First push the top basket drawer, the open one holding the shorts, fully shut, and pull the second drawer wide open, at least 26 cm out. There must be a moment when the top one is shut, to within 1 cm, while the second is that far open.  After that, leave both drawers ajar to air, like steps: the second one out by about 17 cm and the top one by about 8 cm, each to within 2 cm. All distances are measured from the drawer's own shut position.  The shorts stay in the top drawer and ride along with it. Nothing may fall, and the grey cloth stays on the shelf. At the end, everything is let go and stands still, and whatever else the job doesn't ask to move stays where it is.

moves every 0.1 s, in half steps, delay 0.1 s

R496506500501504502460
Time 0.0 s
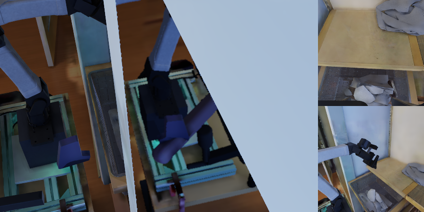C547 R482698495569568524531502405074

R491514500502508504460
R480534501507518510460
R469554500510528515461
R456578502512536523482
R451590500513542527500
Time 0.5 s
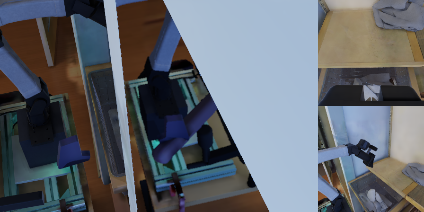C547 R479701495569569521524506403001

R450592498514548529500
R450590498515550526500
R450588498515552526500
R450586498515552526500
R452586497515552526500
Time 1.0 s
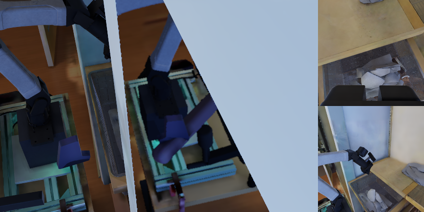C547 R470716496561579510496516401000

R450586498515552526500
R447588497515552526500
R445590498515552526500
R446590500515552526500
R447588502515552526500
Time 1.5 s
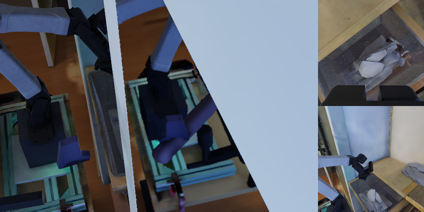C547 R460732496548587501462522410000

R449588501515550526500
R449590501513550527500
R447590502513548527500
R451580504514544524500
R458566505512536521500
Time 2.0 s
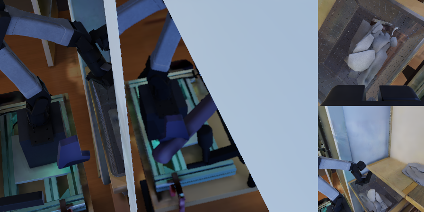C547 R452745496537593496437522425000

R465554506511530517500
R470548506510524515500
R470544506507520514500
R470540502506516513500
R471538501504514513500
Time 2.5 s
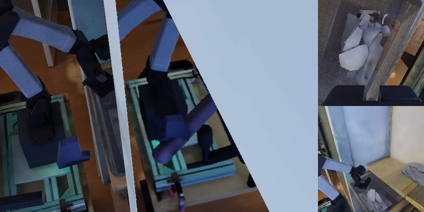C547 R449752497530595496424521438000

R473534500504512512500
R472534498502510513500
R470532499502510513500
R470532497502510513500
R471528496502506513500
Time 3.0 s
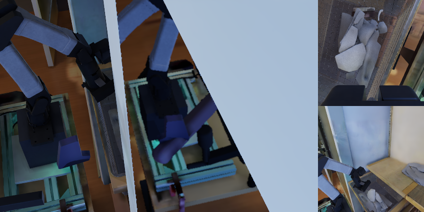C547 R447755497527596496419521445000

R473524495501504511500
R476522496498502510500
R477520494498502510500
R477520494498500510500
R477520494498500510500
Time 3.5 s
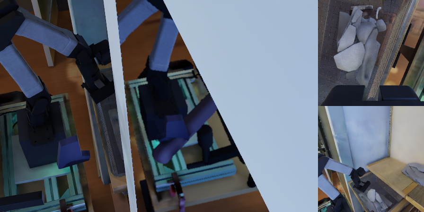C547 R447756497526596497418521447000

R479518493497500508500
R485510496498500505500
R493504499
hold
hold
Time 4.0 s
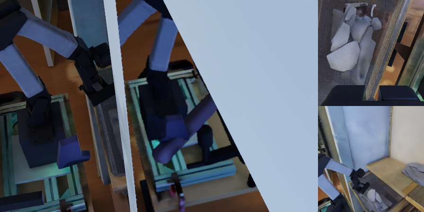C547 R444758497523597496417517446000

hold
R495506498501504502500
R492512497502508504500
R482530495505518511500
R475544495509526513500
R470562493513536518500
R470570493515542517500
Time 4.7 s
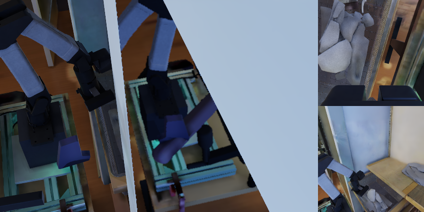C547 R439764496516599496413512453000

R484576499515538513500
R499576507515532504500
R521556514515524495500
R539546521513516487500
R554542524513510480500
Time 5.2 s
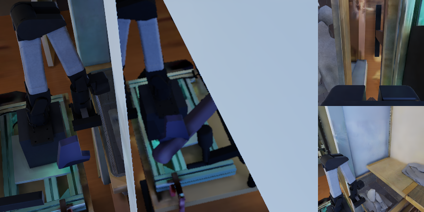C547 R429780492499600497404498471000

R570532528512506479500
R579520528513504476500
R593500534514504473500
R605490537514502471500
R604488535513502471500
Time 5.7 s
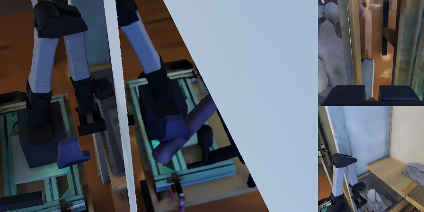C547 R436786496507600501404507474000

R599488529511502472500
R622486535511502463500
R650480542515502453500
R645478540515502453500
R642474539515502453500
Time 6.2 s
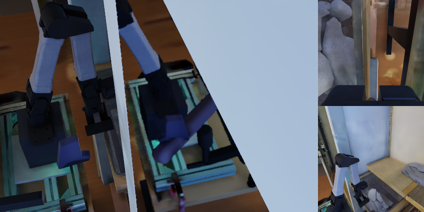C547 R442787498508600503404509473000

R653470543515502450500
R637470537514502455500
R652470541515504450500
R644468538514504451500
R659466542515502446500
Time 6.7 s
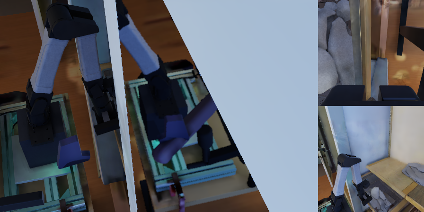C547 R453788501519598506406520474000

R643466536514502451500
R654464540515502448500
R643462536514504451500
R655460539515504448500
R637460533515504453500
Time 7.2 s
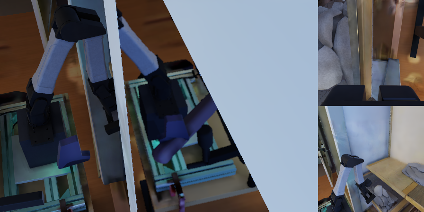C547 R464788505530595509409531474000

R648458534515502450500
R636456531513502454500
R650454533513502449500
R661452536514504446500
R643452532514504451500
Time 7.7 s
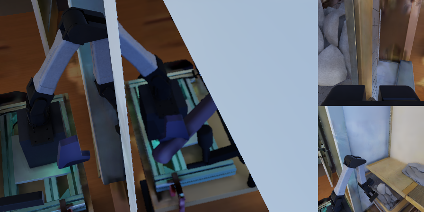C547 R476789508540591513413542476000

R630450527513504454500
R633448526512504452500
R646450528513504449500
R635452525513504454500
R624448521511504454500
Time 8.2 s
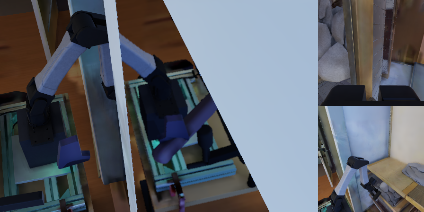C547 R487789511550585516418552477000

R629444521511504454500
R641446524512504452500
R637446524512504452500
R636444522512504452500
R628442519510504453500
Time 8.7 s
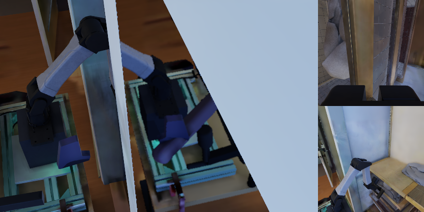C547 R500789515560578519425563479000

R615444517510504457500
R605444513509504460500
R579444506507504465500
R561446501505504471500
R538450495505506473500
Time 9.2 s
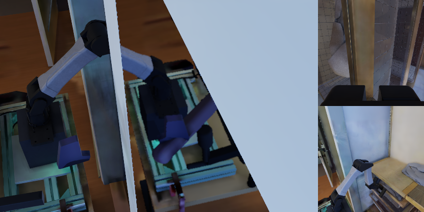C547 R507789517565573521430568480000

R516454488504506476500
R488460479502506481500
R461472475500504491500
R463472476499504494500
R471484478499504494500
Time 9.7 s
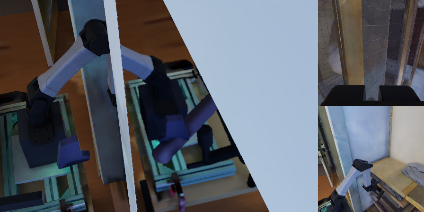C547 R499790514566572520430569480000

R476494483501504493500
R489520487499506494540
R499548489500504496540
R508550494498504496540
R514560497499504498525
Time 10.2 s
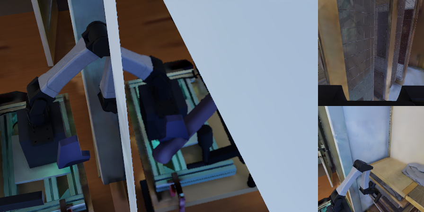C547 R490798510563575519427566480046

R528558502500504496507
R538566506501504493505
R530546501499502494500
R521552498
R522558500498502496500
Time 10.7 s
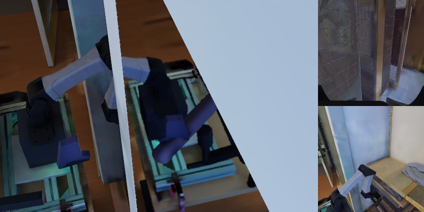C547 R491810511562576518426564480054

R528576502498502496500
R532578502
R537568502497502499500
R539556503
R533540499
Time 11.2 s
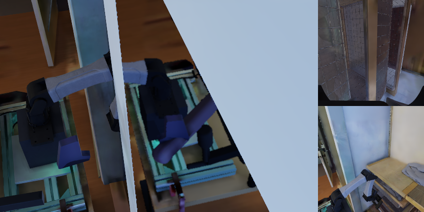C547 R496824512562576518426565480054

R525534497
R519534493496502504500
R517534494496502506500
R517530494496502504500
R514528493496502504500
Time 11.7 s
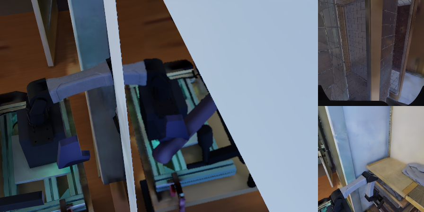C547 R502829514563575519427566481054

R511526490496502504500
R511526490496502504500
R511524490496502504500
R511524490
R508520489
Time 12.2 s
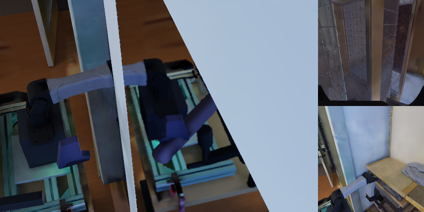C547 R504831515563576518427565481054

R505516487
R502514486
R502512486
R502512486
R503512487
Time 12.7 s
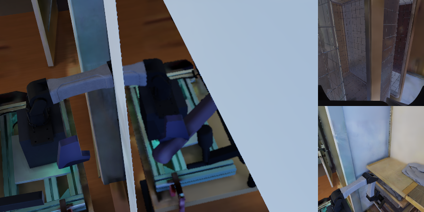C547 R504832515562576518426565480054

R503510487
R502506490
R502502495
hold
hold
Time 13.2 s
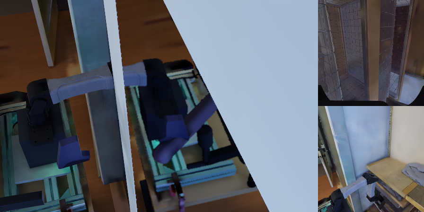C547 R504833514561577517425564481054

hold
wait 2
R505504502
R510510502
R521526505
R526538507
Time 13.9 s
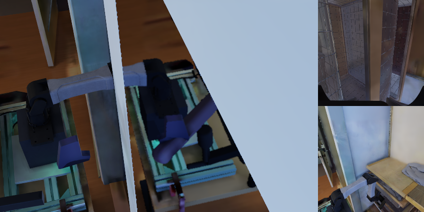C547 R506834514562576517426565480054

R529548508
R528552506
R517544503
R509534500
R498522496498500505493
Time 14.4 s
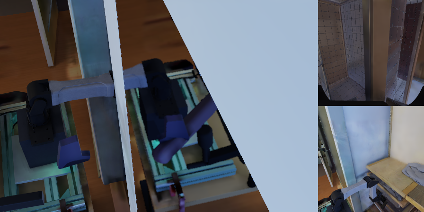C547 R513842516563575517427566480054

R498514496500500504493
R496508496499500503487
R494502496501500502487
R487502495499500503487
R487498495501500502487
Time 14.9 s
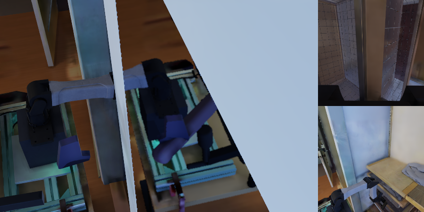C547 R512844516562577517426564479032

R469498491499500507493
R453500485499500512487
R429500479495502518493
R419500475494502523493
R405500471493502526493
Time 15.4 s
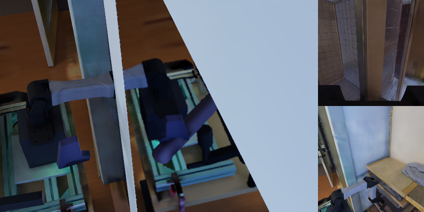C547 R506844514559579517424562479031

R403500470492502529490
R415500473492502524490
R415500473493502526490
R412500470491502527487
R414500471490504525493
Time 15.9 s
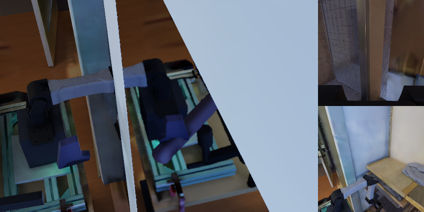C547 R491844510549586514417551477027

R404502467489504528487
R401502466489504528487
R406502468491504527493
R401502466489502528487
R395502463488502530493
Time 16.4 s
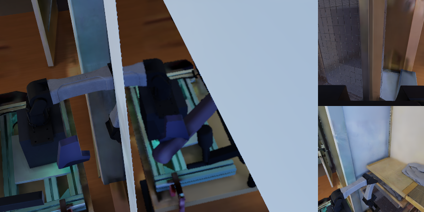C547 R477843507538592512411540475023

R398502466487504529493
R390504463486504531493
R384504459487504533490
R390504458486504531490
R380504457486504534490
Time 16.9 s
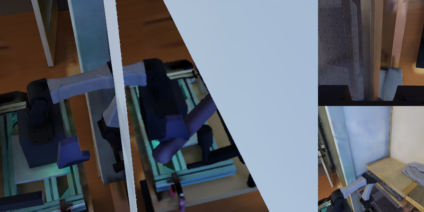C547 R463843503528596509408529474020

R372504454485502537490
R378504456485504537490
R372504454485504537490
R367506452483502537490
R371506452485504537490
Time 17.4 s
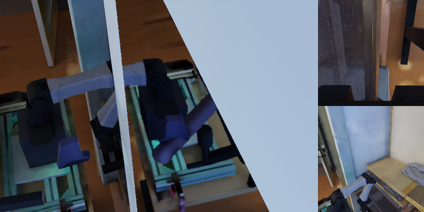C547 R450843500517598506405518474017

R376504452484504535490
R388504455485504532490
R399504458486504529490
R421504466487504524540
R437504471487504520540
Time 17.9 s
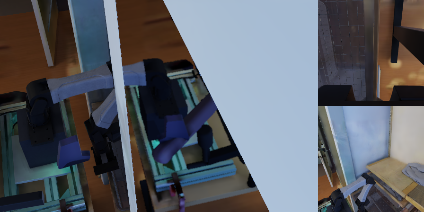C547 R441843497509600504404510473019

R463502480490504512536
R493496495496502502514
R512494505
R521492510502502495500
R527492514503502492500
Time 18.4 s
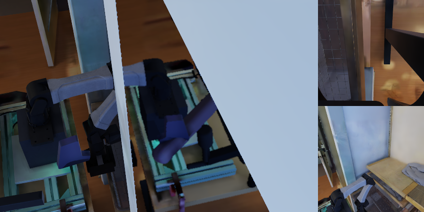C547 R436844494504600500404504474058

R532492515505502491500
R537492517504502489500
R541490520505502488500
R537490517505502488500
R541488520505502488500
R544488521507502488500
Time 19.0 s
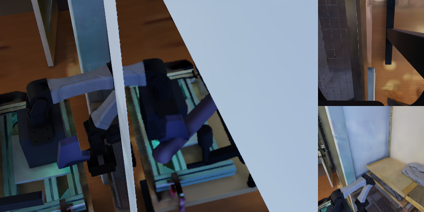C547 R438844495505600501404505474058

R544488521507502488500
R541488520505502488500
R537486520505500488500
R536486518505500488500
R535486516506502490500
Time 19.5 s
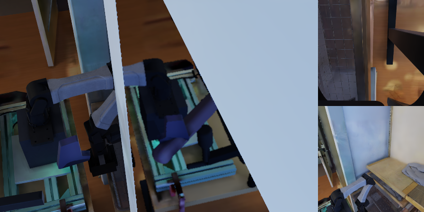C547 R439845495506600501404506474058

R535486516505502491500
R530488516505500491500
R521490512504500494500
R507496505
hold
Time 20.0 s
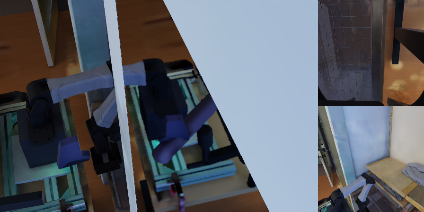C547 R444843497511599503404511474058

R492502497
R492502497
R492502497
R492502497
R492502497
R492502497
R492502497
R492502497
R494502496
R497500499
R502500499500500500500
R515498504501500497500
R529496510501500493500
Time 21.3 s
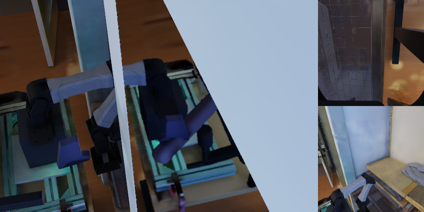C547 R444843497511599503404511475058

R549494514502500490500
R571492521504500485500
R592486528506500481500
R603482532507500479500
R621480536509500473500
